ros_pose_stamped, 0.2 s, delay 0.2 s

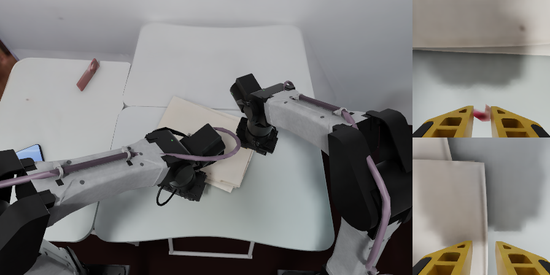R 344 -126 31, 12 -5 -99, -36 -93 1, 18. L 217 46 51, 12 -4 -99, -35 -94 0, 13. Camera -1 -7 713, 48 1 -88, 3 -100 0
right_pose: {position: {x: 0.3439, y: -0.1263, z: 0.0311}, orientation: {x: 0.981, y: -0.183, z: 0.063, w: 0.016}}
right_gripper: {position: 0.0182}
left_pose: {position: {x: 0.2167, y: 0.0458, z: 0.0508}, orientation: {x: 0.982, y: -0.177, z: 0.063, w: 0.011}}
left_gripper: {position: 0.0131}

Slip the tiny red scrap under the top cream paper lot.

right_pose: {position: {x: 0.3437, y: -0.1262, z: 0.0309}, orientation: {x: 0.981, y: -0.184, z: 0.063, w: 0.016}}
right_gripper: {position: 0.0129}
left_pose: {position: {x: 0.2168, y: 0.0457, z: 0.0508}, orientation: {x: 0.982, y: -0.177, z: 0.063, w: 0.012}}
left_gripper: {position: 0.0073}
